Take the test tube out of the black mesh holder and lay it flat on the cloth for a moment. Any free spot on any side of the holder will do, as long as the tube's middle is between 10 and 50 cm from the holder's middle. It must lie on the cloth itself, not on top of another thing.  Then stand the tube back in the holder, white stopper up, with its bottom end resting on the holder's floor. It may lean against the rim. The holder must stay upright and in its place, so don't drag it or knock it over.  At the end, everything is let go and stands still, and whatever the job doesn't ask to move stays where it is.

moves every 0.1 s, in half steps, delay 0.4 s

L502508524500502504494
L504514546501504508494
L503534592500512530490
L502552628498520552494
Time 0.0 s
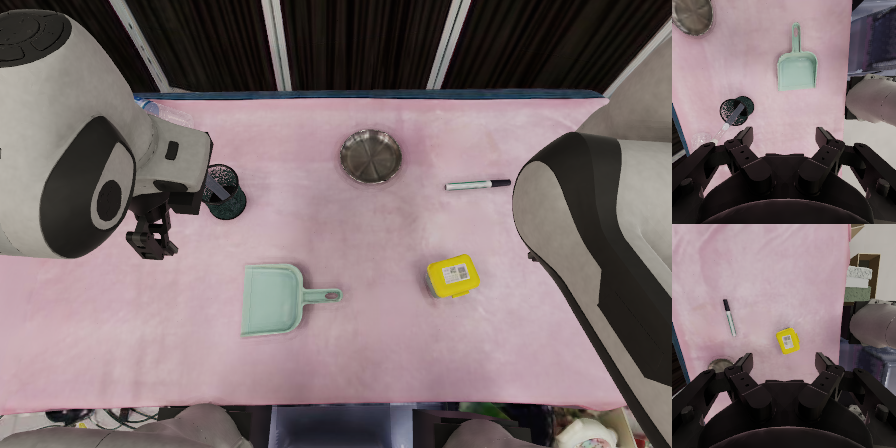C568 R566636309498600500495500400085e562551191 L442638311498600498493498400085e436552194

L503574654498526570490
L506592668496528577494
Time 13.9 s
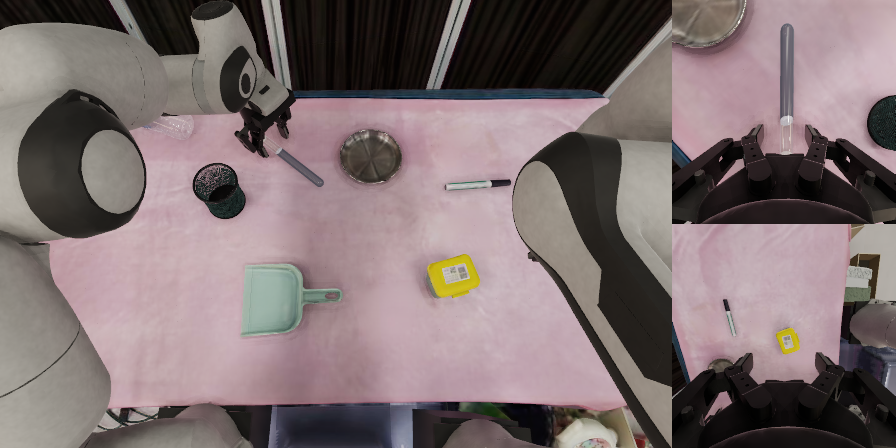C568 R566636309498600500495500400085e562551191 L462707384516598486435500424057e430578297

L494498502
L494498502
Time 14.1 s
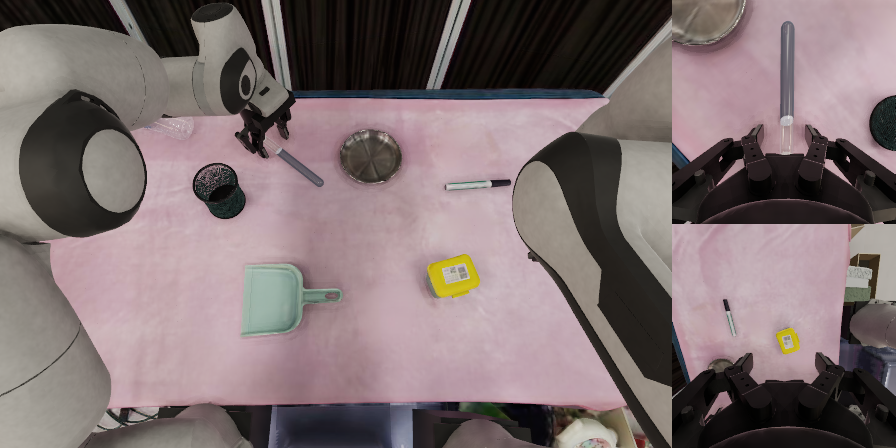C568 R566636309498600500495500400085e562551191 L462707385517598486436500424057e430579298

L494498502
L494498502
L494500502
L496500500
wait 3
L498500500500500502460
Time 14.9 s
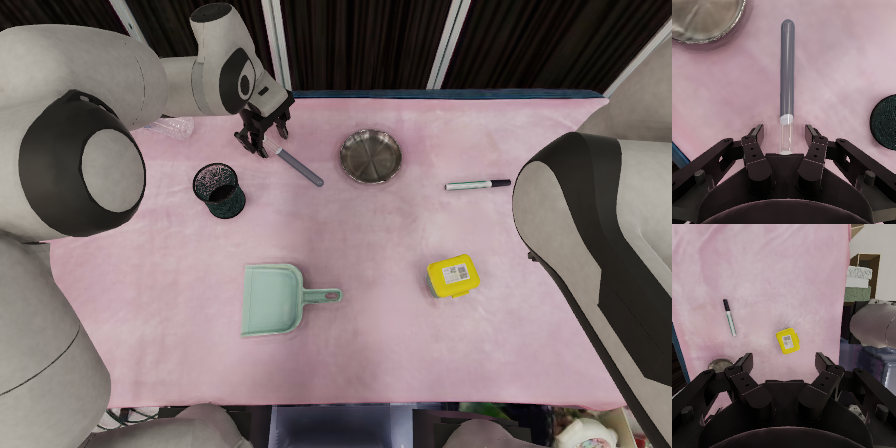C568 R566636309498600500495500400085e562551191 L461707385517598487436500423057e429579298

L498500500500500502460
L498500500500500502460
L498500500500498502460
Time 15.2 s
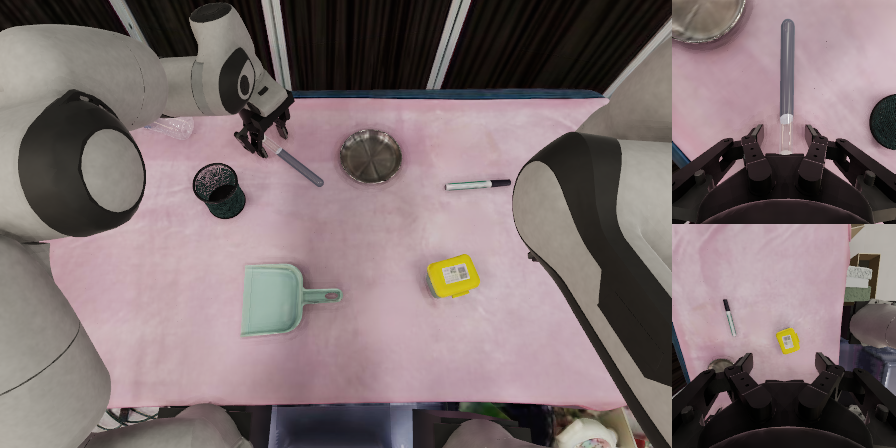C568 R566636309498600500495500400085e562551191 L461707385517598487436500423057e429579298

L498500500500498500464
L500500500500498500472
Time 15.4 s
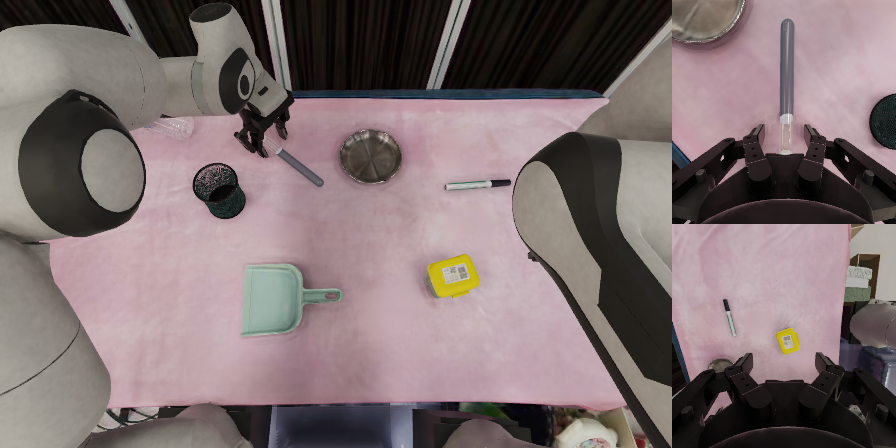C568 R566636309498600500495500400085e562551191 L461707385516598487436500423046e429579298

L502502500500498500481
L504502500500500500481
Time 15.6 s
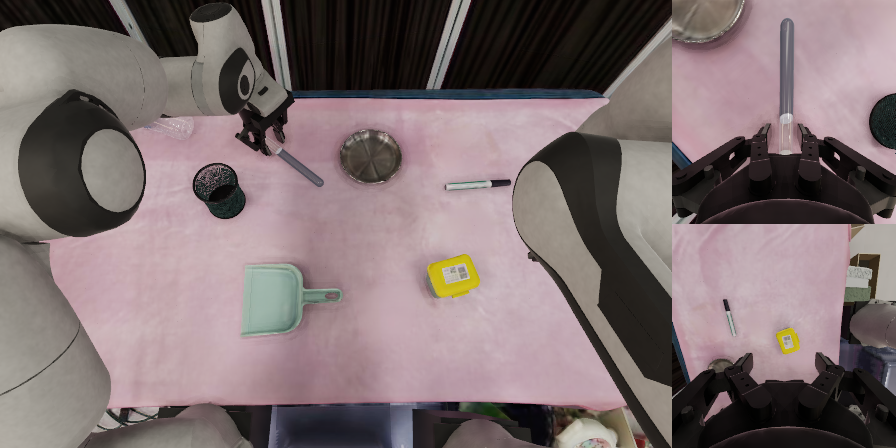C568 R566636309498600500495500400085e562551191 L461707385516598487436500424028e429579298

L504502500500500500481
hold
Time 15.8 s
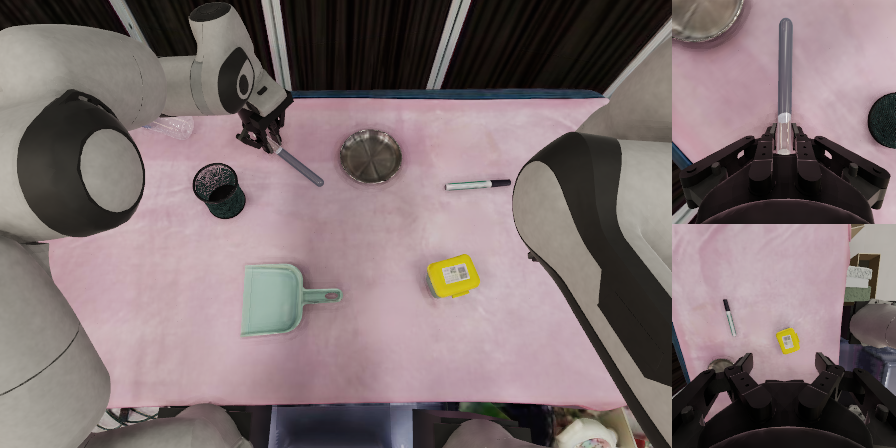C568 R566636309498600500495500400085e562551191 L460707385516598487436500423019e429579298

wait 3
L502482500
L500462500
L488418495502498506490
L471376488505496512490
L448336472510492529490
L430312452514488543490
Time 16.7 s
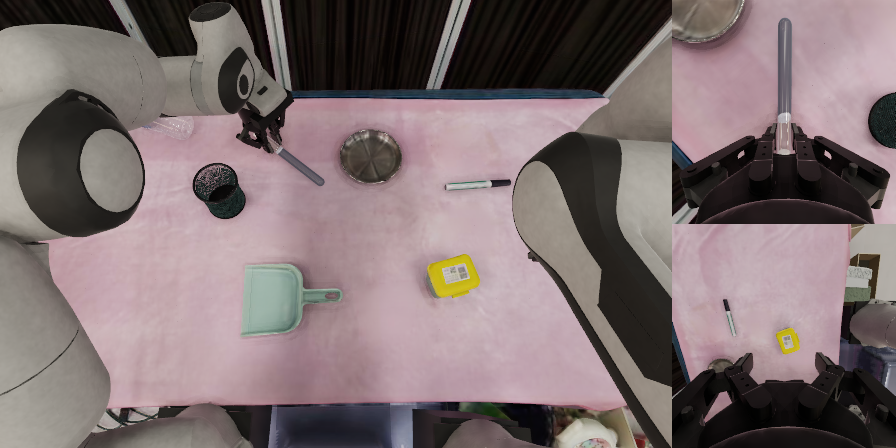C568 R566636309498600500495500400085e562551191 L461707385516598487436500424019e429579297

L410308429519484557490
L399314412521480562490
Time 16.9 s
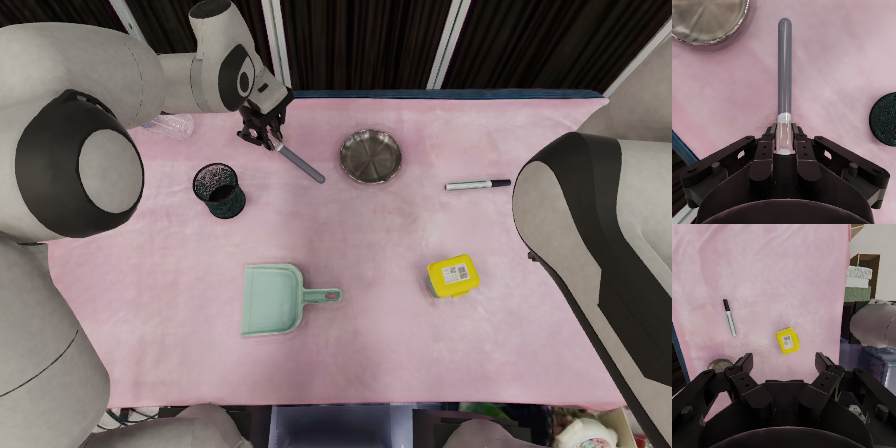C568 R566636309498600500495500400085e562551191 L461704386516598488436501424019e430577296

L389332397526478568490
L382346385528476572490
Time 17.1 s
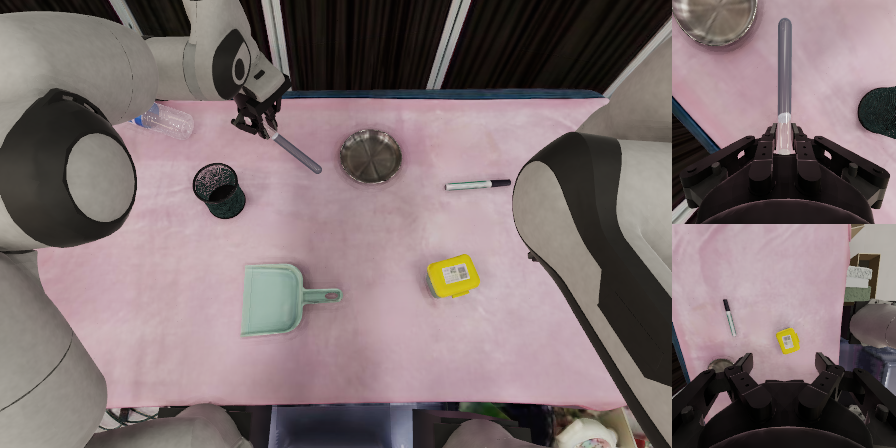C568 R566636309498600500495500400085e562551191 L457691388509599494437501423019e431570291

L384372381528474572490
L390390381528474570490
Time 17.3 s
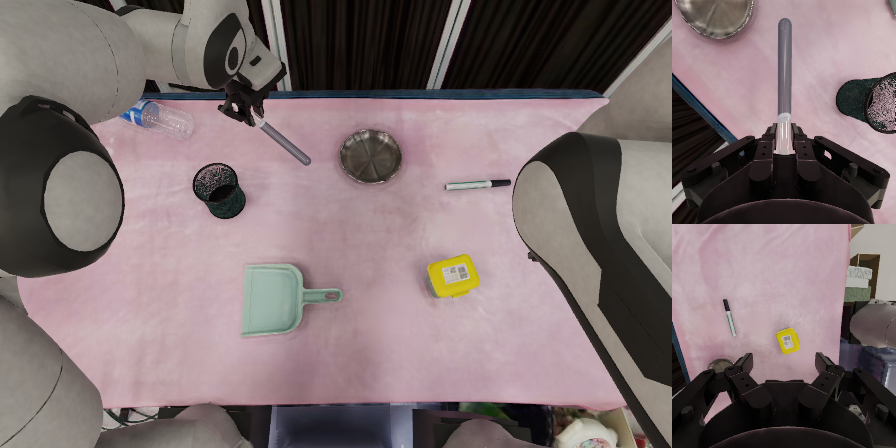C568 R566636309498600500495500400085e562551191 L452681387498600498439497421019e433564284

L409422389527478560490
L424444400524480552490
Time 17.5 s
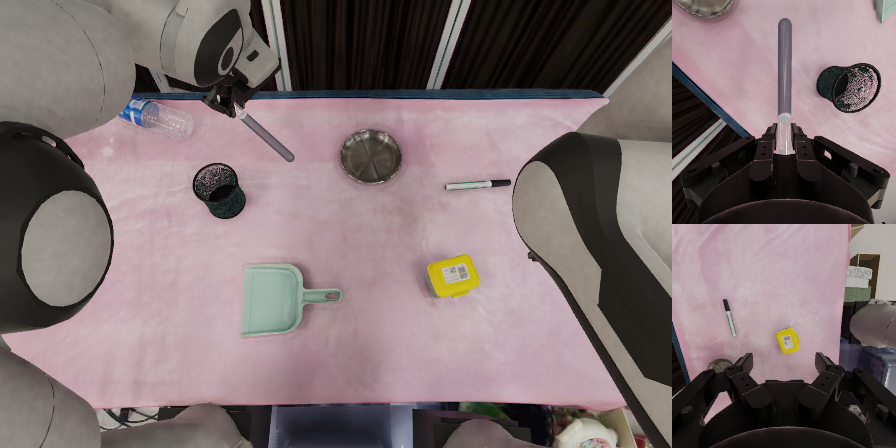C568 R566636309498600500495500400085e562551191 L445669383481598505443493418019e436556275

L443468416519484539490
L458482431515486531490
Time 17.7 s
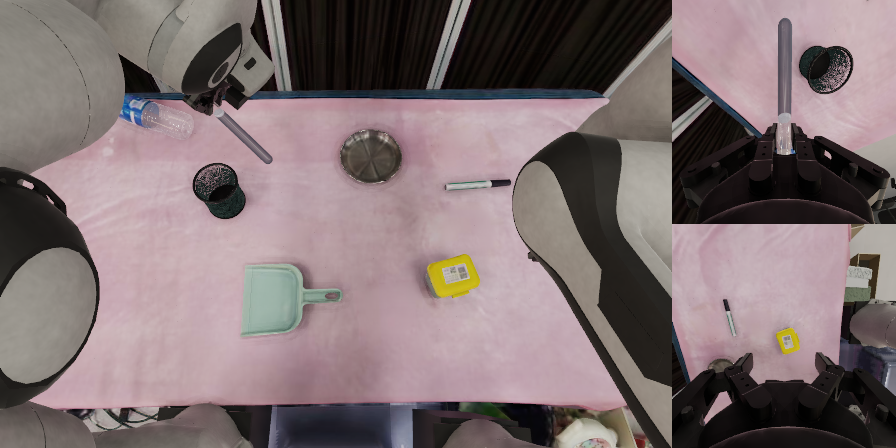C568 R566636309498600500495500400085e562551191 L437660377463592511448489415019e439551266

L472486448510490519490
L479486462505492512490
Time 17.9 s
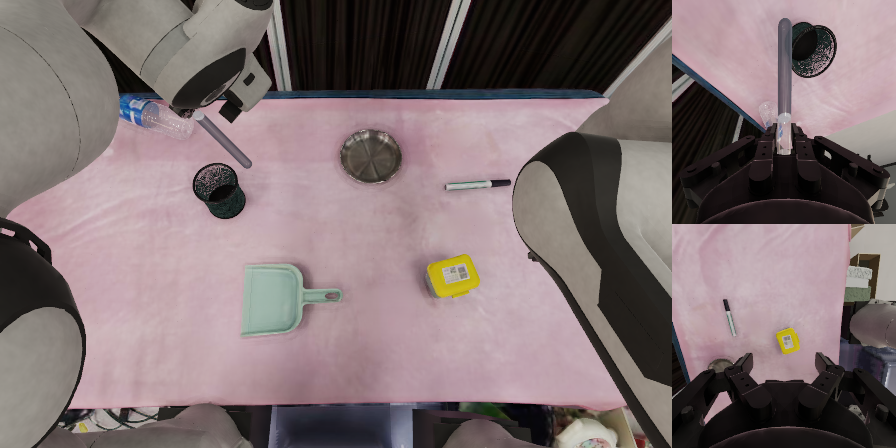C568 R566636309498600500495500400085e562551191 L430655372448584515454488412019e440548259

L483482469503492508490
L484480473502492506490
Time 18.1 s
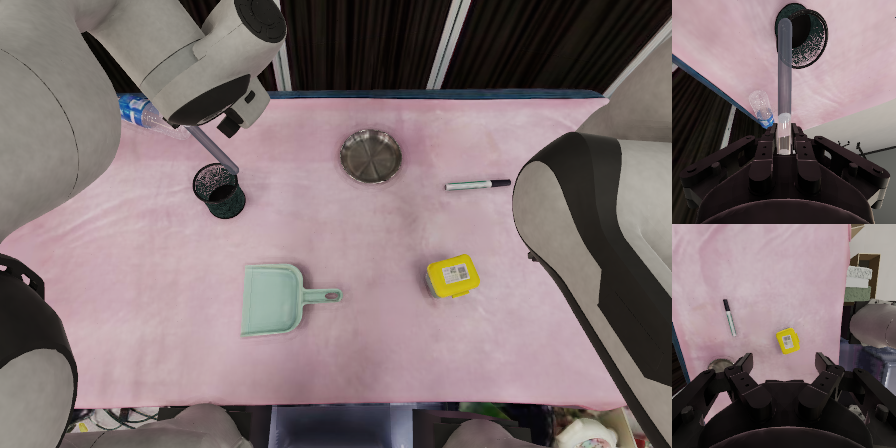C568 R566636309498600500495500400085e562551191 L427654367439577518458488410019e441547255

L484478475502494506490
L486478475502494506490
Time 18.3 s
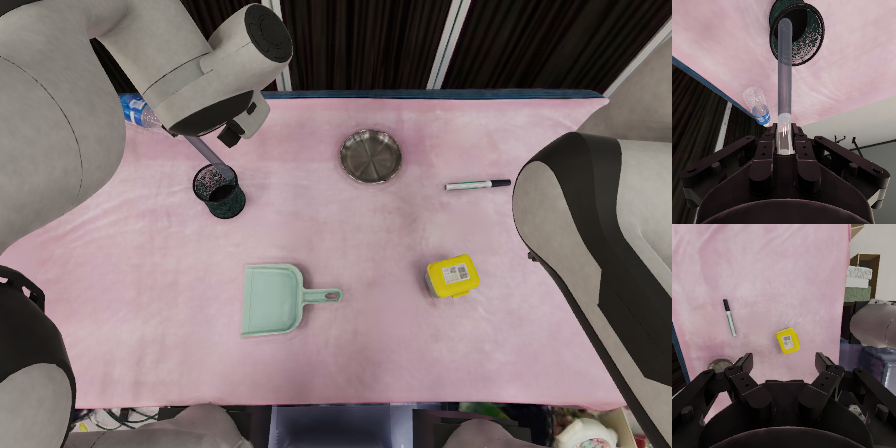C568 R566636309498600500495500400085e562551191 L426655365437575518459488410019e441547254

L486480475502494506490
L486480475502494506490
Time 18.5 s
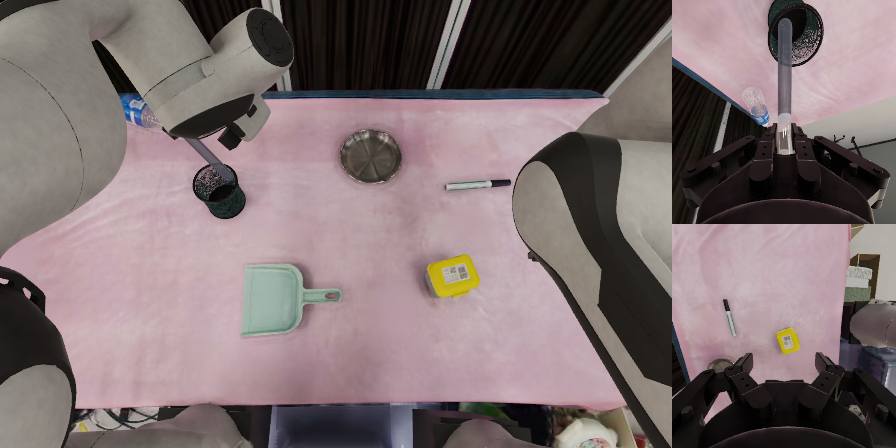C568 R566636309498600500495500400085e562551191 L426655365437575518459487410019e441547254

L486480475502494506490
L486480475502494506490
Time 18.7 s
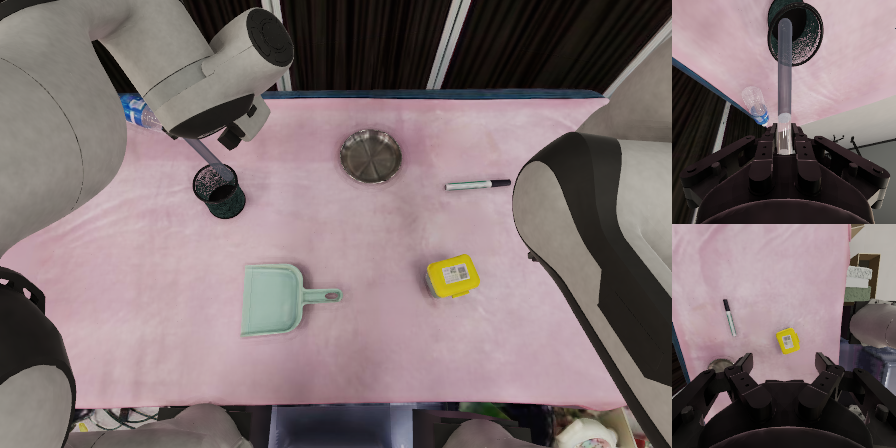C568 R566636309498600500495500400085e562551191 L426655365436575518459488409019e441547254

L486480475502494506490
L490482477
L490486481
L493488483
L493490485
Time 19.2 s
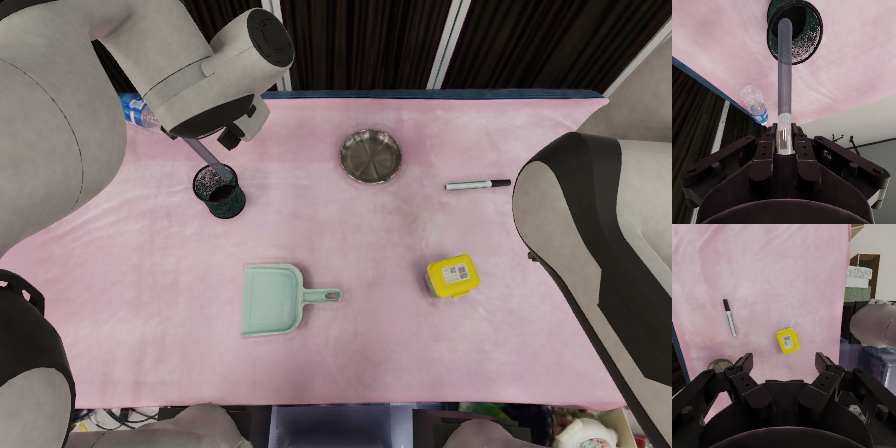C568 R566636309498600500495500400085e562551191 L425654364436574518460488409019e441547254

L493492489
L493494491
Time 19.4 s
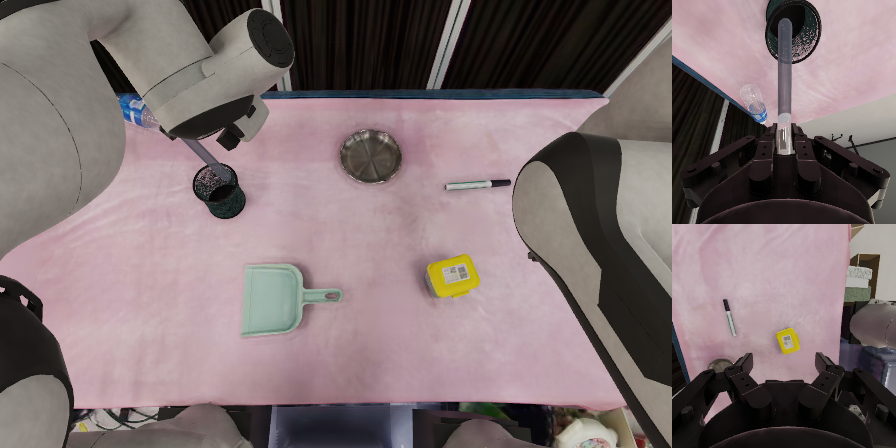C568 R566636309498600500495500400085e562551191 L425654364435574518461488409019e441546253

L493494491
L495494490
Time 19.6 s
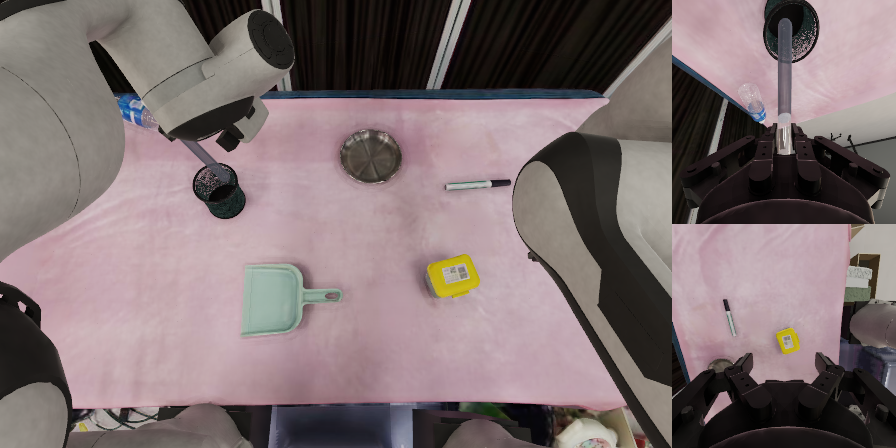C568 R566636309498600500495500400085e562551191 L425653363435574518461488409019e441546252

L495494490
L495494492
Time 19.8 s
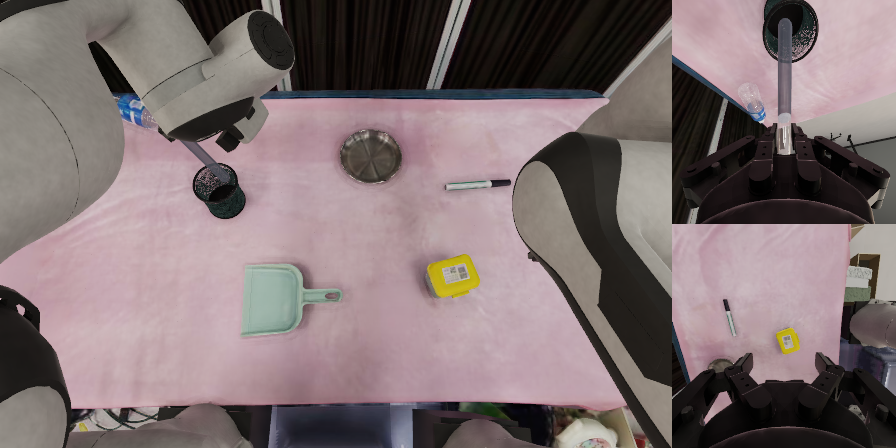C568 R566636309498600500495500400085e562551191 L425653363435573518461488409019e441546252

L495494492
L495494492
L496494494
L498496494
L498496494
L493504487503496510490
L490510477507494517490
L500540470512492527490
L513570465515492531490
L526592472510494523490
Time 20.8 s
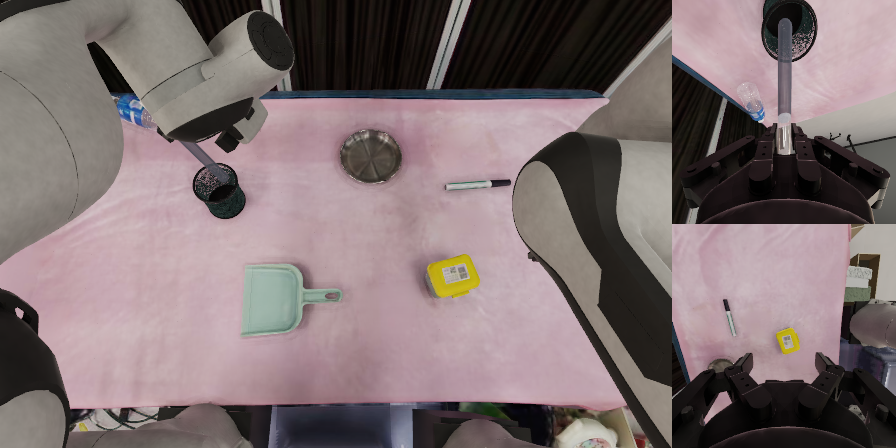C568 R566636309498600500495500400085e562551191 L424653362434573518462488408019e441546252

L531606481505496514490
L524592494500496506490
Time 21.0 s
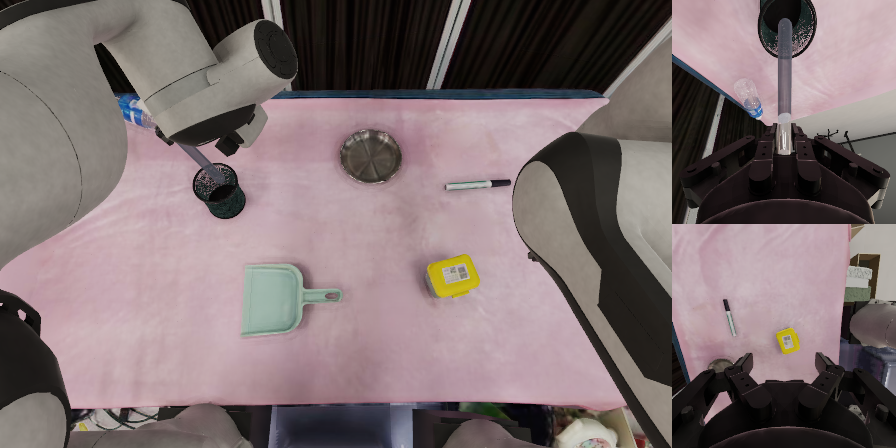C568 R566636309498600500495500400085e562551191 L423653361430569518464488408019e441546252

L514574501
L506550505
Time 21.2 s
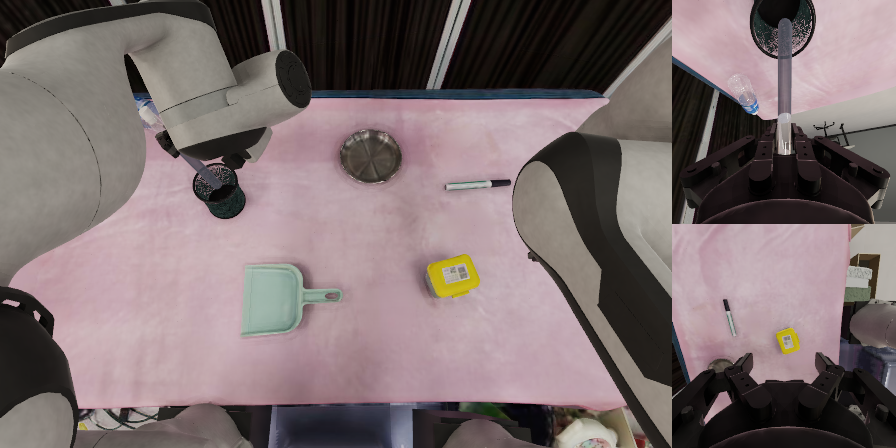C568 R566636309498600500495500400085e562551191 L424657358425563520466489407019e442547254

L505532512
L505520514
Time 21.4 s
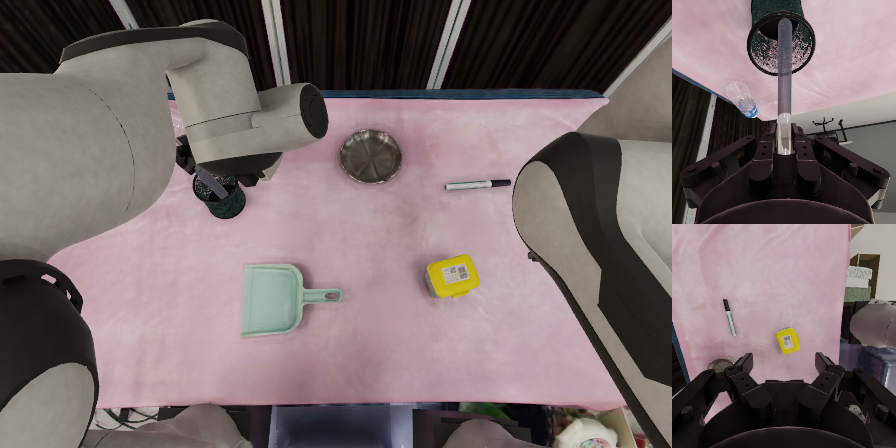C568 R566636309498600500495500400085e562551191 L426664356423560521467489406019e443548258

L505514514
L505510514500498502537
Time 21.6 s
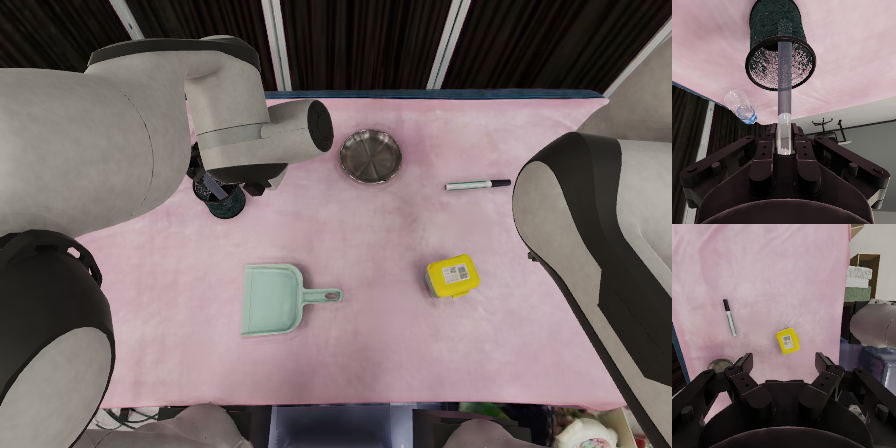C568 R566636309498600500495500400085e562551191 L427670355422560520467489406019e444550262

L505508512500498502537
L505508512500498502537
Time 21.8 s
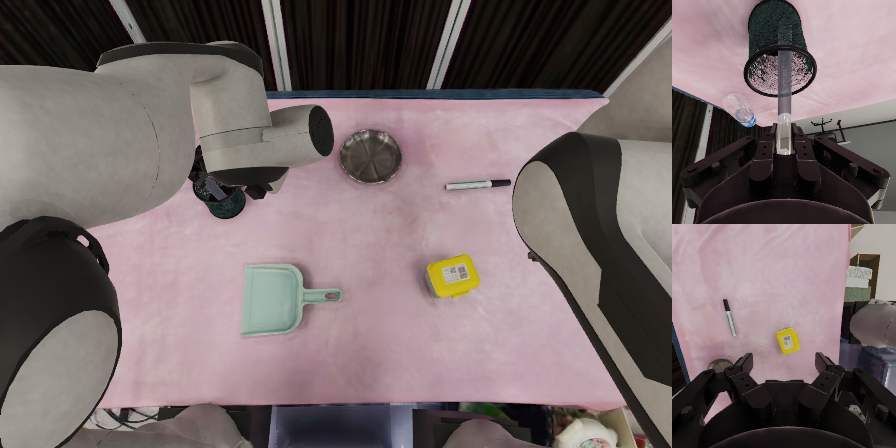C568 R566636309498600500495500400085e562551191 L427672355422560520468489406019e444550264

L505510510500498500529
L503510510500498500521
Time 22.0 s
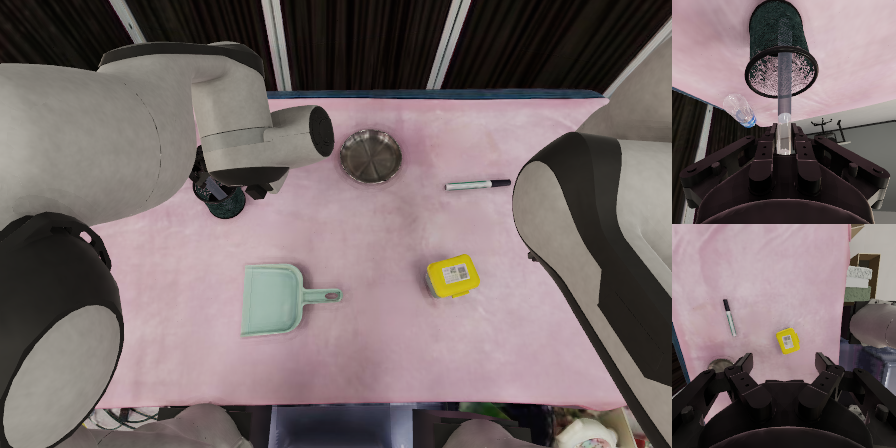C568 R566636309498600500495500400085e562551191 L427672355422560520468489406019e444551264

L503510510498498500513
L503510510
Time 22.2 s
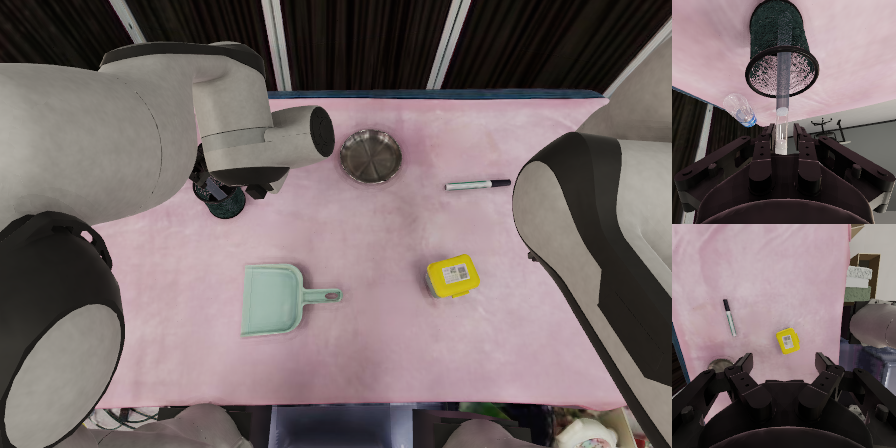C568 R566636309498600500495500400085e562551191 L427672355422559520468489406031e444551264

L503510510
L503512510
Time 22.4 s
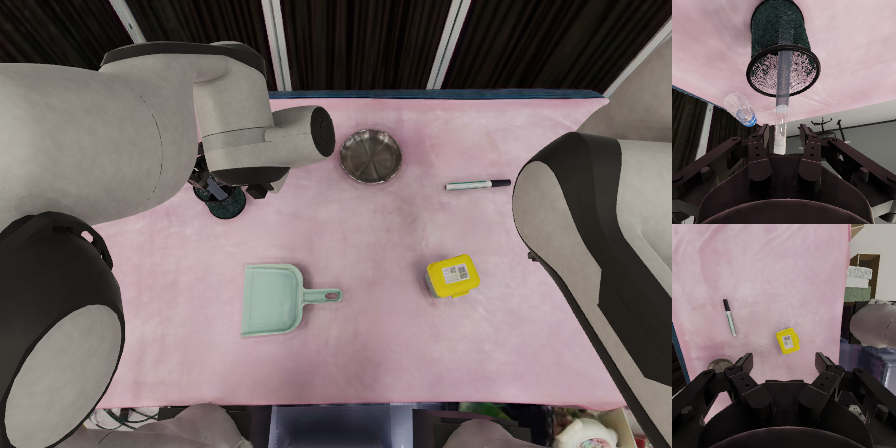C568 R566636309498600500495500400085e562551191 L427672355422559520468490406052e444551264

L503512508
L503512508
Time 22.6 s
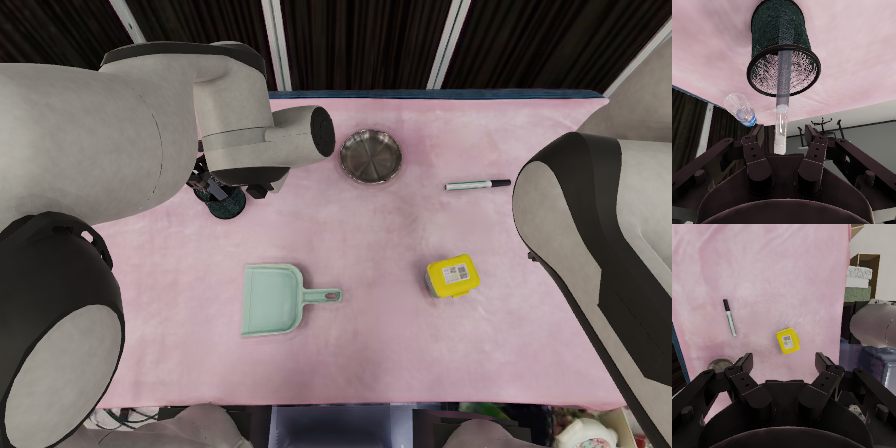C568 R566636309498600500495500400085e562551191 L427672355422559520468490406056e444551264

L502510506
L502508506
L502506506
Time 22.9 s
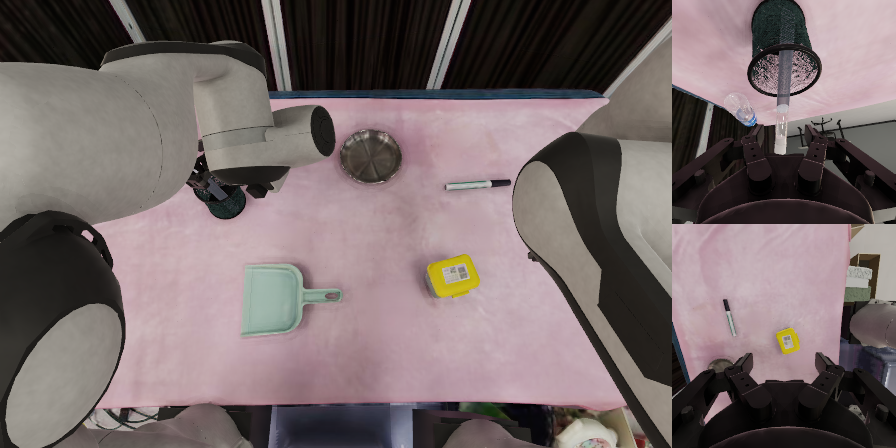C568 R566636309498600500495500400085e562551191 L428672356422559520468490406056e444551265

L518494501498500500510
L534480497498500500510
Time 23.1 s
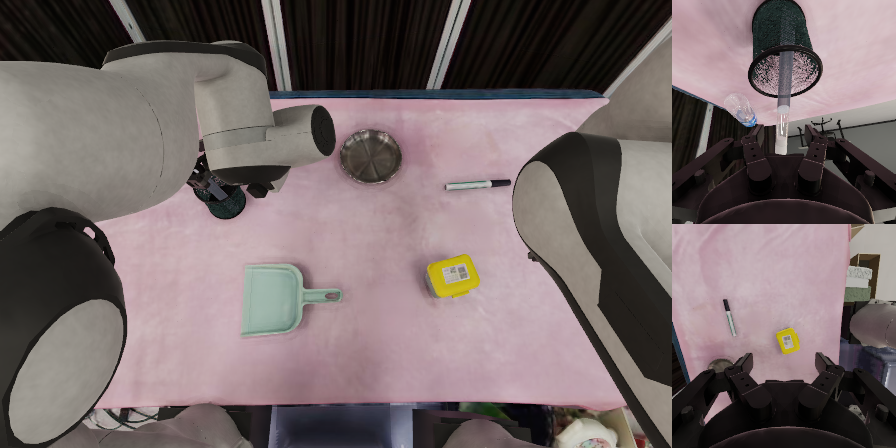C568 R566636309498600500495500400085e562551191 L428673356422559520468489406056e444551265

L559454487498500500517
L581430479498498498509
L574422476498498498518
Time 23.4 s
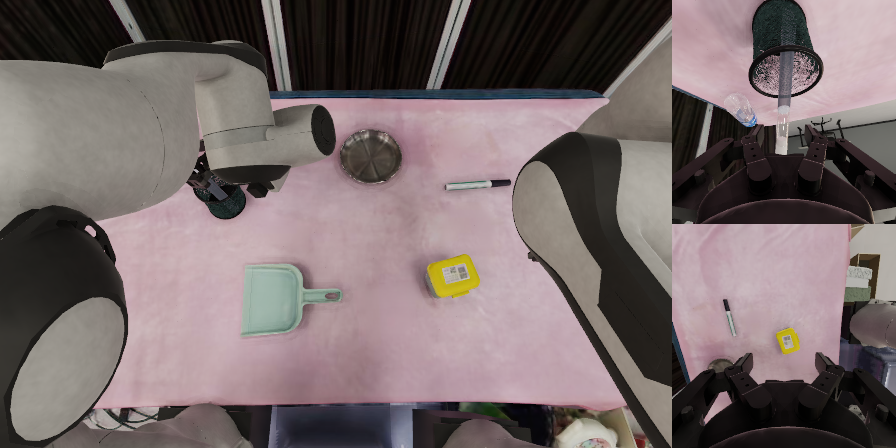C568 R566636309498600500495500400085e562551191 L428672356422559520468489406058e444551265

L558422477498500498510
L529446482496500498509
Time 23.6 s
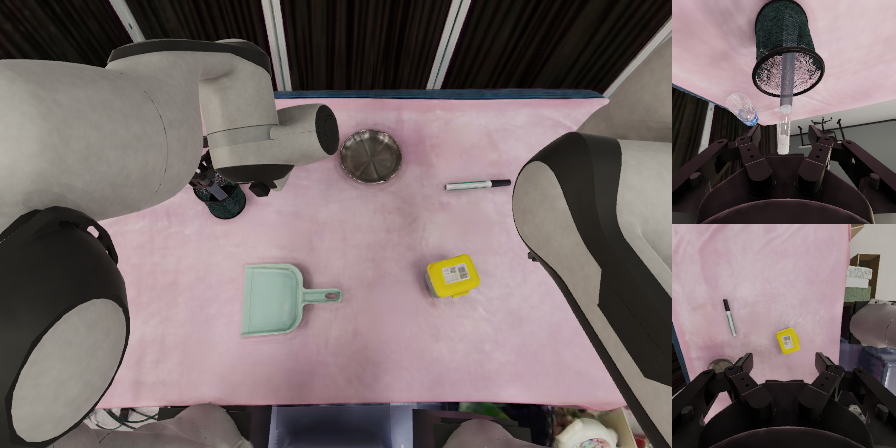C568 R566636309498600500495500400085e562551191 L431671356421558520468489406067e445551265

L507470483494500497500
L497488484494498497500
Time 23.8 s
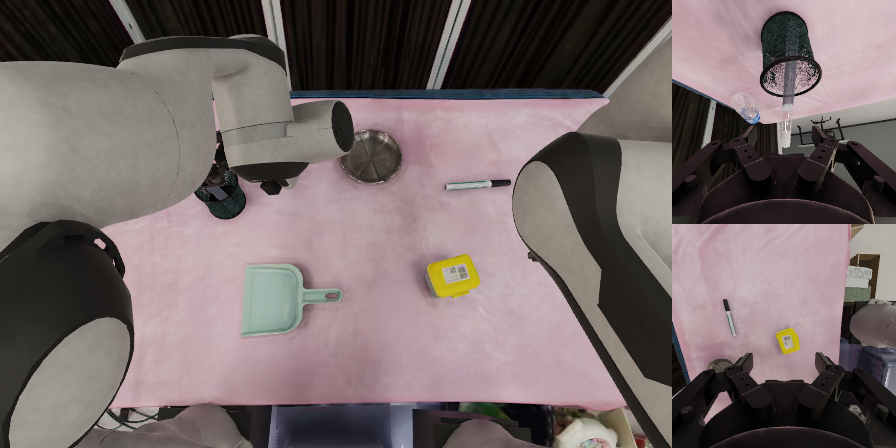C568 R566636309498600500495500400085e562551191 L435668356421558520468490406076e446551264

L493498485494498497500
L493500485494498497500
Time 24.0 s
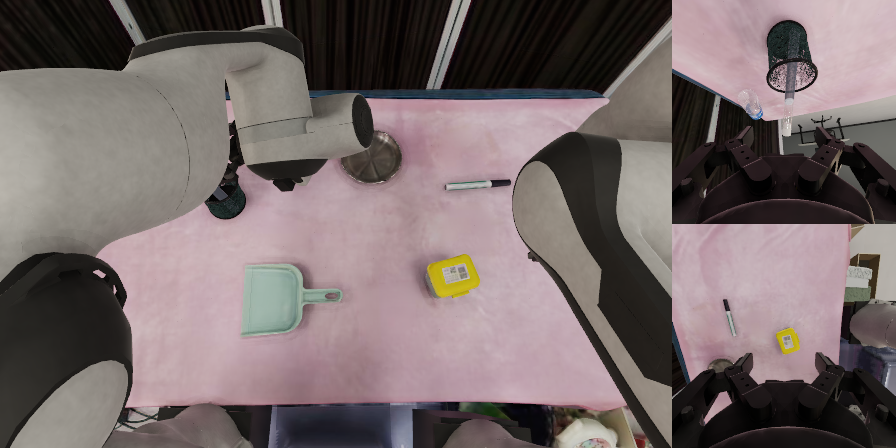C568 R566636309498600500495500400085e562551191 L442661355421557522468491406085e447549260

L493500485494498497500
L493500485494498497500
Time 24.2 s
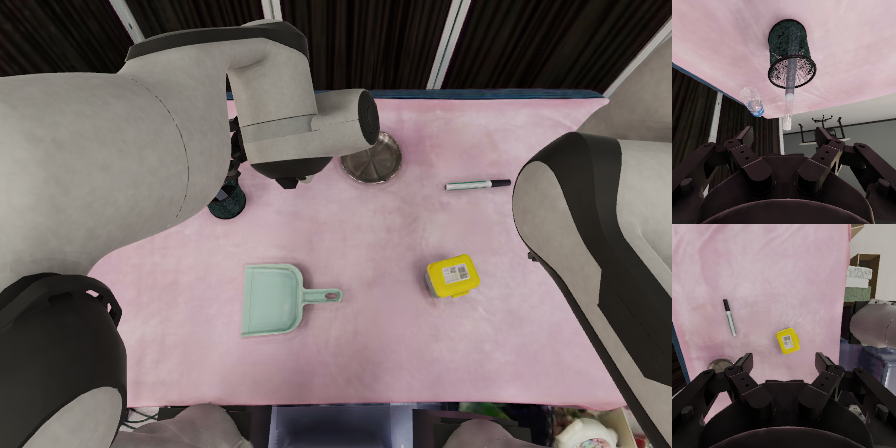C568 R566636309498600500495500400085e562551191 L442660355421557522467491406085e447549259

L493500485494498497500
L493498487494498497500
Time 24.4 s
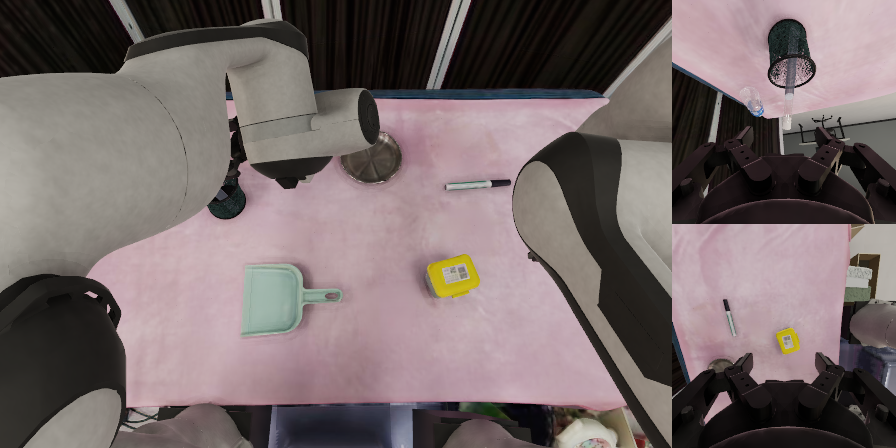C568 R566636309498600500495500400085e562551191 L442660355421557522468491406085e447549259

L495496490
L498494494
L498496496
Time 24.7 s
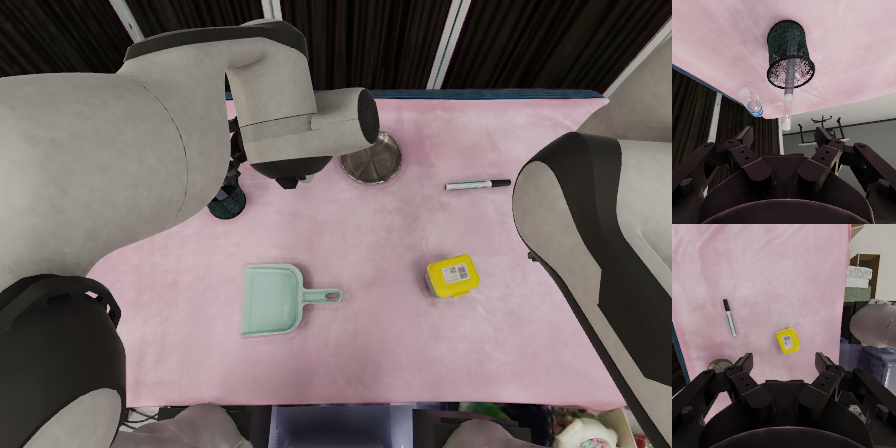C568 R566636309498600500495500400085e562551191 L442660354421558521468490406085e447549259

L500498496
L500498496
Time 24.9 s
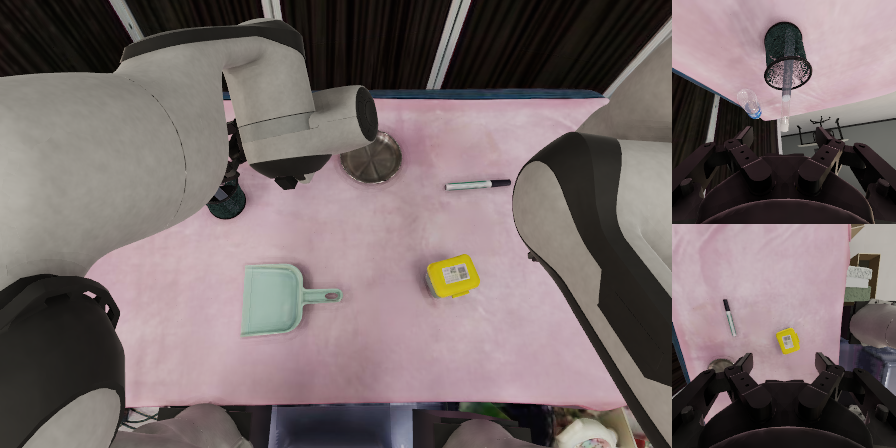C568 R566636309498600500495500400085e562551191 L441660354421559519469489406085e447549258

L500498496
L498498496
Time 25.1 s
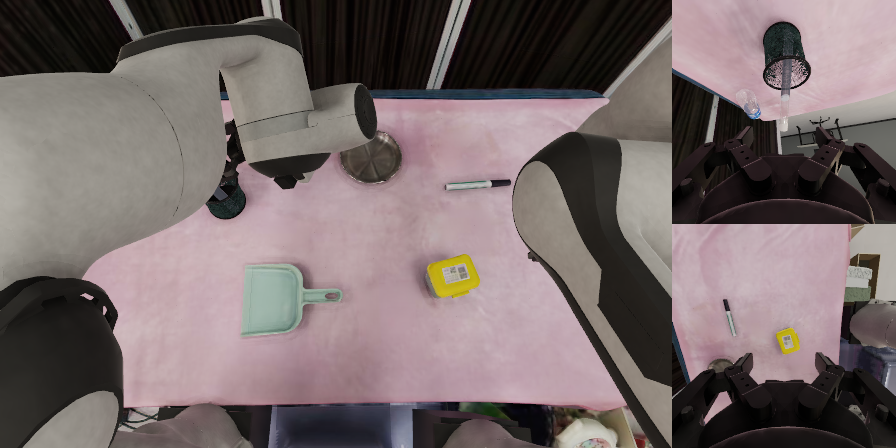C568 R566636309498600500495500400085e562551191 L441660354421559519469489406085e447548258

L498498496
hold
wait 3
